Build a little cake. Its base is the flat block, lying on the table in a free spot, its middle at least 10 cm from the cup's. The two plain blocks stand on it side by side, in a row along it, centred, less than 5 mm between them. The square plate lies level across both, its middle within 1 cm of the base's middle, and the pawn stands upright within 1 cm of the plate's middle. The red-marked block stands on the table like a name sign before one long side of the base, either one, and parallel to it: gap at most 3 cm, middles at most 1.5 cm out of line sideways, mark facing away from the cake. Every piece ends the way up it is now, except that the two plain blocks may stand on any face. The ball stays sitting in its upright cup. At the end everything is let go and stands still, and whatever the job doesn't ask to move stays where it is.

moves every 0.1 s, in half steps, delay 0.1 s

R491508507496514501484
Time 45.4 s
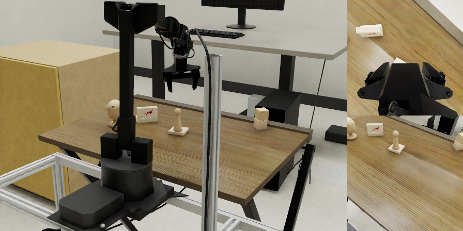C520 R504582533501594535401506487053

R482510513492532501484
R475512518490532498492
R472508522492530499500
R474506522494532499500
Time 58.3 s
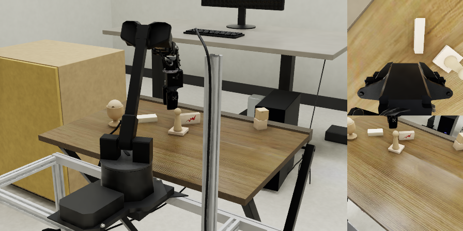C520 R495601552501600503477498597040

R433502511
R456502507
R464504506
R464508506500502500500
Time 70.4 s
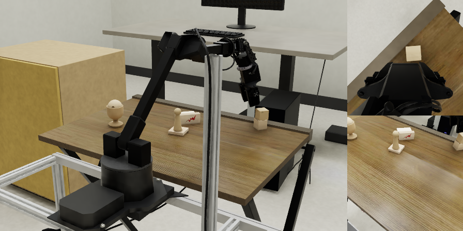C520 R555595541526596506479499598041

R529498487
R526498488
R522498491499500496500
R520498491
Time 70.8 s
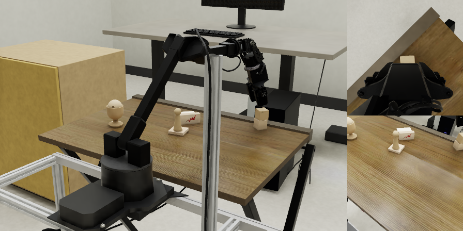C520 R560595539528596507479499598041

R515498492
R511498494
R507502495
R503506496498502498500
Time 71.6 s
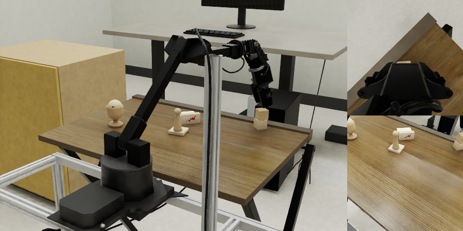C520 R562595538530595507479499598041

hold
hold
hold
R498510500
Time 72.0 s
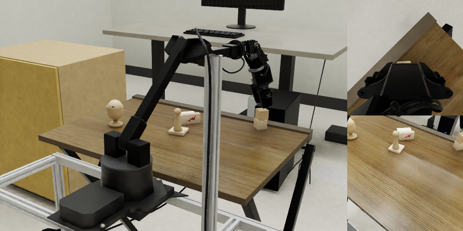C520 R562595538530595507480499598041

R498518502
R496522501
R495518503
R493518503
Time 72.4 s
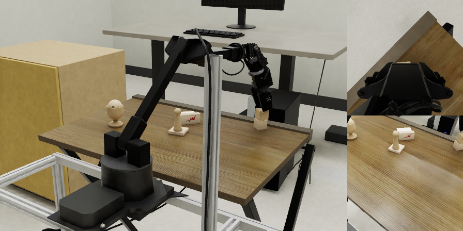C520 R562598538530595507481499598041

R493518503
R493518503
R495514503
R495506503
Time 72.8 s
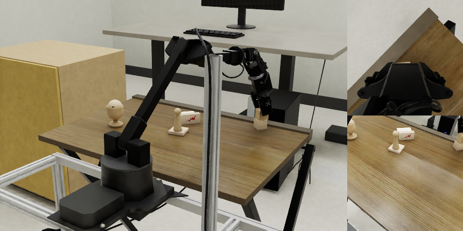C520 R562601537530595506481499598041

R495504503
R495504503
R496502501
R495500503
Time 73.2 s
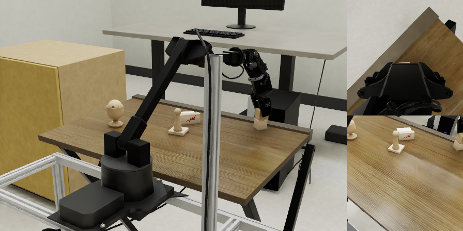C520 R562602537530595506481499598041

hold
R497500504
hold
hold
hold
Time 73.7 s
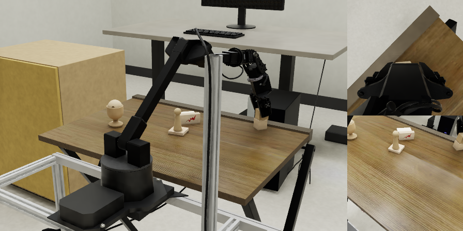C520 R562602538530595506481500598041

hold
hold
R500500500500500500476
R500500500500500500476
R500500500500500500486
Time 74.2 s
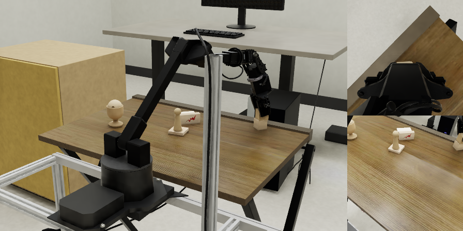C520 R562602538530595506481500598029

R498502500500500500489
R500500500500500500489
R500500500500500500489
R498466500
R496432499502498502490
R497446504
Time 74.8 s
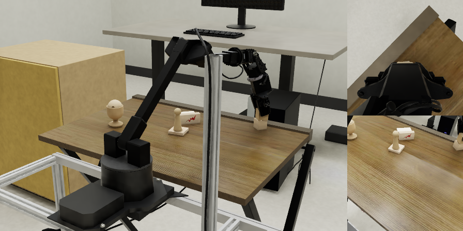C520 R562600537529596505481501598028

R499470504
R498492502
R498496502
R498494502
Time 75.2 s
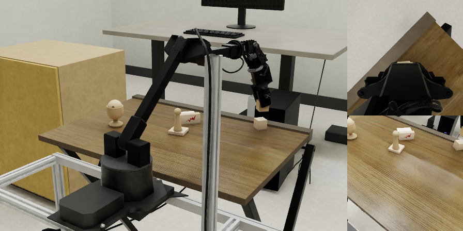C520 R562595538530595506481500598028

R498496500
hold
R500496500
hold
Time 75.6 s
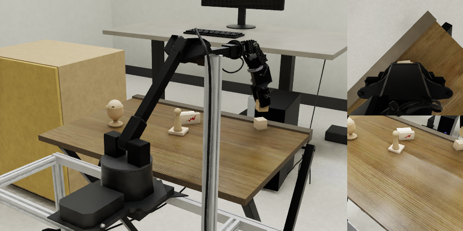C520 R562595538529595506480499598028

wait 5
R474500512
R446506521
R435504528500498498490
R428508531
R428506529
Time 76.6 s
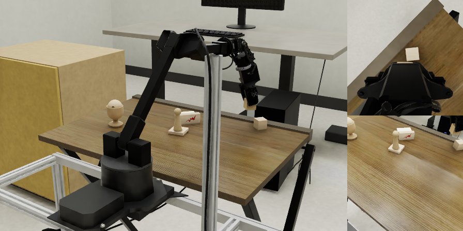C520 R552595541528596506481499598028

R437504524
R435504526500496498490
R431506527
R435506524498496500490
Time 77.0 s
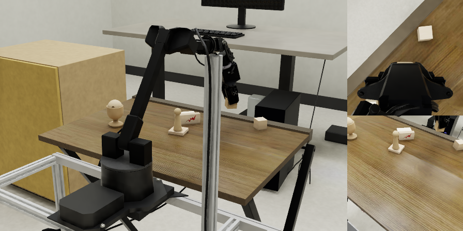C520 R539596546528596506481499598028

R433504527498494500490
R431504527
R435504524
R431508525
